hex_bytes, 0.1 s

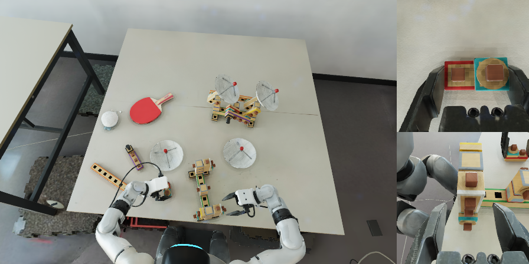R 120 906 158, -84 50 -19, -22 0 97, 51. L -125 1032 254, 69 71 16, 24 0 -97, 63. Camera 1050, 1 88 47, 100 -1 0

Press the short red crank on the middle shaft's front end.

80080080080080080061D800800800800800800BA1
